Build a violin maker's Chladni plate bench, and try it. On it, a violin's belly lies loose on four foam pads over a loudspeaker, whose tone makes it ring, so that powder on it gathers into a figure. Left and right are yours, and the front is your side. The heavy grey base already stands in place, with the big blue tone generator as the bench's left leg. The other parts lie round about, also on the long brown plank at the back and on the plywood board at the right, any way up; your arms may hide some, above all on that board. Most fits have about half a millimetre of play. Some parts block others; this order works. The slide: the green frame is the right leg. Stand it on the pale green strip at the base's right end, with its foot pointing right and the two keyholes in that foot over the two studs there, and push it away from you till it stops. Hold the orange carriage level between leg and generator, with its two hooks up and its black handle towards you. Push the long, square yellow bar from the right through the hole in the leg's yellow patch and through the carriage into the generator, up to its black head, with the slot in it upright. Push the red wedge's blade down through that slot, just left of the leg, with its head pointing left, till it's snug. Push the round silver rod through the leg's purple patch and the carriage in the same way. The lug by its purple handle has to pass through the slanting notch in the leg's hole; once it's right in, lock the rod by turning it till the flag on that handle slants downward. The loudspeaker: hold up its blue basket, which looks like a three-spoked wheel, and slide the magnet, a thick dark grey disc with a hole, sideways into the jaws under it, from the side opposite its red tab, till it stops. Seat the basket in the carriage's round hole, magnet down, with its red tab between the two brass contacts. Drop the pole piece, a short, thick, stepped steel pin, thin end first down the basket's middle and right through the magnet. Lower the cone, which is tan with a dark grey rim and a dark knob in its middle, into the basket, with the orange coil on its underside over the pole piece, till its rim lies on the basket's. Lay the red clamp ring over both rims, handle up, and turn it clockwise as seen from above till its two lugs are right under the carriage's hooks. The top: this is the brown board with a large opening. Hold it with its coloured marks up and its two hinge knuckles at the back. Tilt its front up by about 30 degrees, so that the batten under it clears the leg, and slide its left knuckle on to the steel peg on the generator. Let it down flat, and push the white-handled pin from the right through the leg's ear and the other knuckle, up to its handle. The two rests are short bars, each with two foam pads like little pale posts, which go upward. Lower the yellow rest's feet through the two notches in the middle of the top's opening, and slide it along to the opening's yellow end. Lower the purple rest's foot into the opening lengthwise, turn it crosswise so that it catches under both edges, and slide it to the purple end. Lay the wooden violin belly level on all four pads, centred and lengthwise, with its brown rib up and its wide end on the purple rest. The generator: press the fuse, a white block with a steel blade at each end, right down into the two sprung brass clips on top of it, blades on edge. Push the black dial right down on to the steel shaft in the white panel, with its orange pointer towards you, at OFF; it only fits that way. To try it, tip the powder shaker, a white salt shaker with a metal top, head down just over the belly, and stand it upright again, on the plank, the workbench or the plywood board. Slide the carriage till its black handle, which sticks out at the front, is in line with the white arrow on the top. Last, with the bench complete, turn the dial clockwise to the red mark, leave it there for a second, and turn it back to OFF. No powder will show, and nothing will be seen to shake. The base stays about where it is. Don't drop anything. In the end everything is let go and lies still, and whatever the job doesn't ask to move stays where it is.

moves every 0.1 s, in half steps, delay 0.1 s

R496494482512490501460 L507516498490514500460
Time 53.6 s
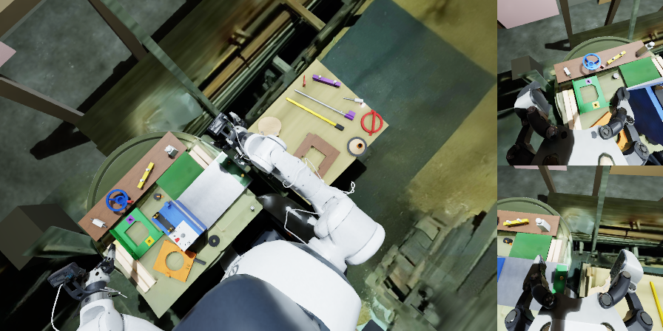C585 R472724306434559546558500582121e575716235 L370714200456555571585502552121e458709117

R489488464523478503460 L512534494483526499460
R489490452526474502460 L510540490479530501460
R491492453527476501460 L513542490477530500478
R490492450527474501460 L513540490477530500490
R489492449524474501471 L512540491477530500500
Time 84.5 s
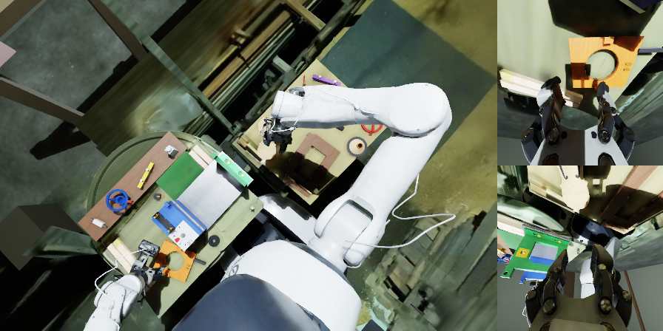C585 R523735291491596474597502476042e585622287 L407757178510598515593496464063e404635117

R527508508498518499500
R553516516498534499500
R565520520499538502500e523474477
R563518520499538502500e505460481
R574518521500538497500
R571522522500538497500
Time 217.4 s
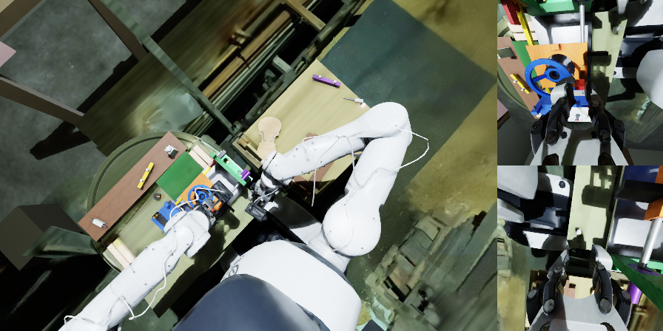C585 R507752240473585454416503555039e588658290 L466726233511598514574501432017e407649166

L499506502
L496502502
hold
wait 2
L500520500500500503490
L500540503
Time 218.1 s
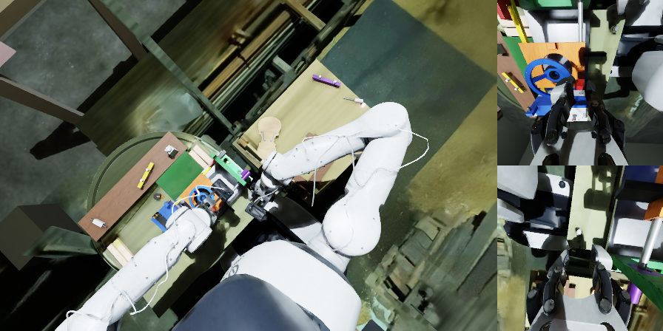C585 R507752240473585454416503555039e588658290 L466727233510599513575501433017e408647169

L504532498
L502526497
L502528501502500501490
L501524498e504500508
L502520497e504498508
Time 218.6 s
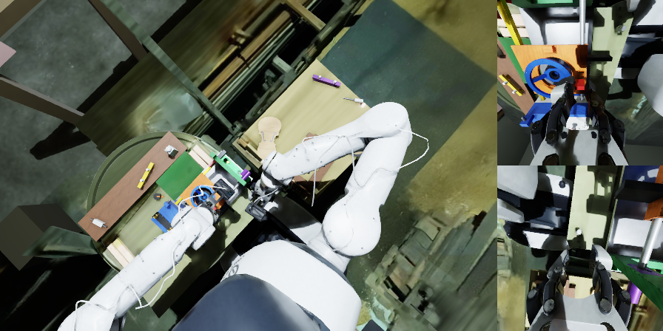C585 R507752240473585454416503555039e588658290 L467734233509599514575502433017e409650170

L497518500
L497514500
L500514497
L500516500
L500516500
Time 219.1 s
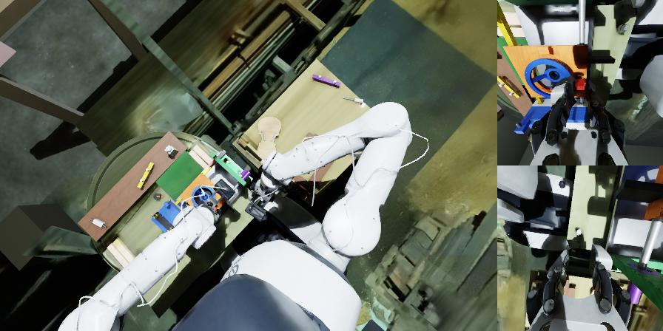C585 R507752240473585454416503555039e588658290 L466738233509599514575502434017e410650171

L500516500
L498516499
L498512499
L500506500
hold
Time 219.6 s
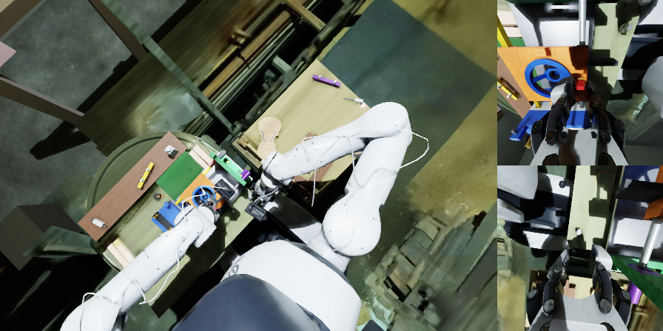C585 R507752240473585454416503555039e588658290 L466740234509599514575502433017e410652171

hold
L500502500499500502516
L500502500499500502516
L500502497500500500513
L498502496
L500502497
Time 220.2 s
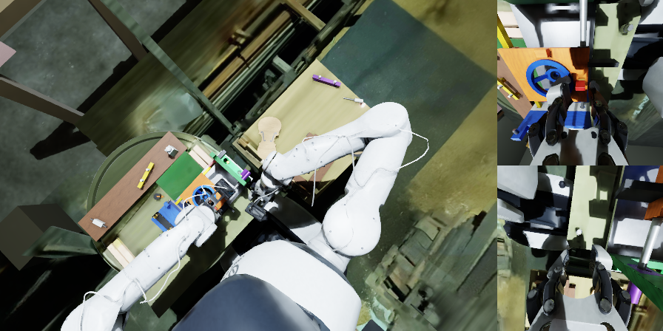C585 R507752240473585454416503555039e588658290 L466741234509599514575503433032e410651171

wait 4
L498468493
L496438489
L491420496501500496500
L487420498500498493500
L481440508499490482500
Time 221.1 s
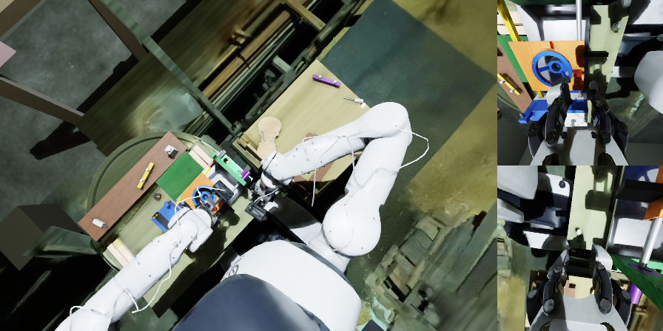C585 R507752240473585454416503555039e588658290 L465728232512599512575499434032e407647167

L482458514496486469500
L477468517494484465500
L477470517497484465500
L477472517497482465500
L477472517494482465500
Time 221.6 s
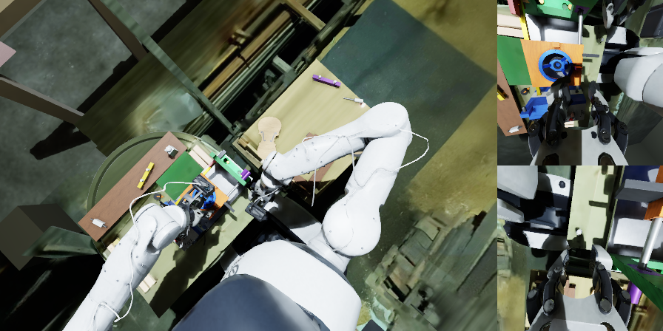C585 R507752240473585454416503555039e588658290 L461719234541591511578472444032e404648158

L477470517494482465500
L475470516494482465500
L475472516494484465500
L478474516495484464500
L476474515495484464500
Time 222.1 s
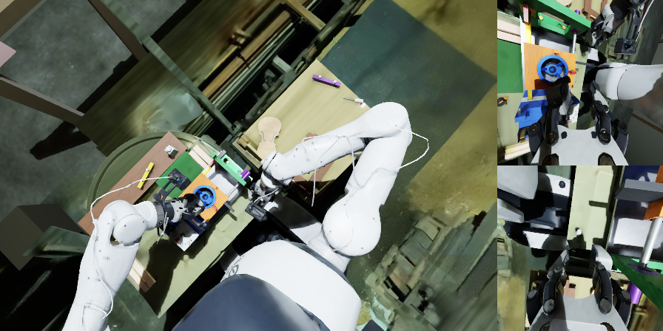C585 R507752240473585454416503555039e588658290 L457711239567573514570444457032e403652154

L475474513494484465500
L475472516494484465500
L476472515494484465500
L478474516494484465500
L481474515494484465500
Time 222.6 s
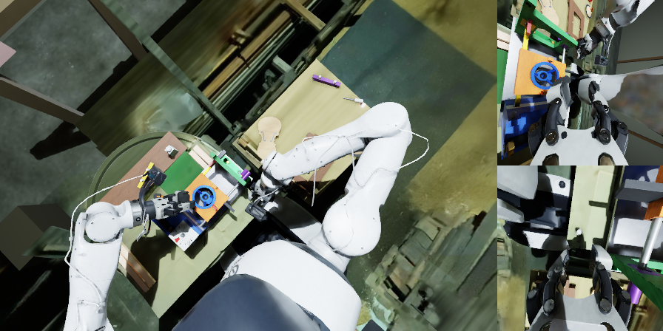C585 R507752240473585454416503555039e588658290 L452703242585548521553421470032e404657153

L479474514494484465500e503510502
L479472514494486465500e503510502
L478476513493486467500
L481474515494486465500
L490486507496492479500
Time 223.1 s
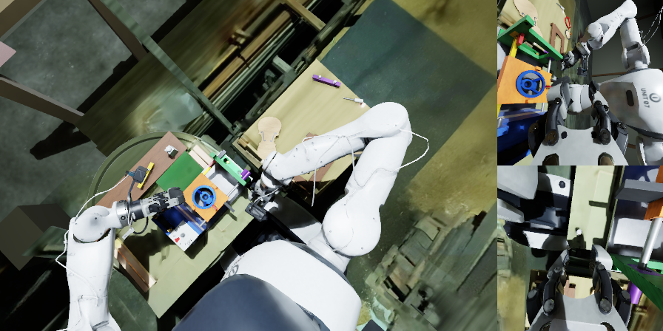C585 R507752240473585454416503555039e588658290 L447695246593520532527406480032e405661153

L497498500499498494500
hold
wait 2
R494524485498498499500
R489542474
R495534476
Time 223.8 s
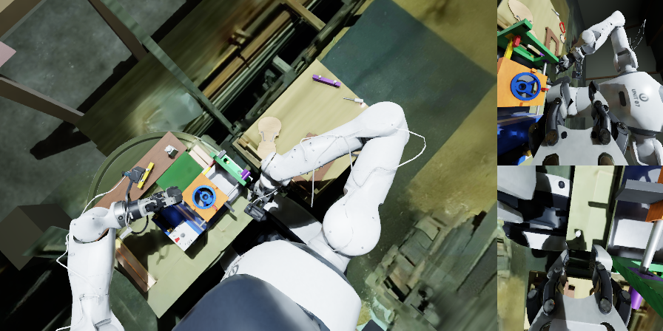C585 R506754238473585454416503554039e586660291 L447695246593518532525405481032e406662153

R497530480
R493532482498500499500
R495530481
R497524485
R497520488
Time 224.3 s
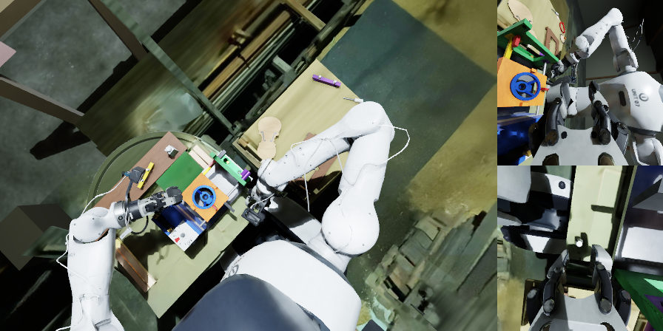C585 R504762233474584453416504554039e579665292 L447695246593518532525405481032e406662153

R497518490
R497516490
R500512493
R500510493
R498512493
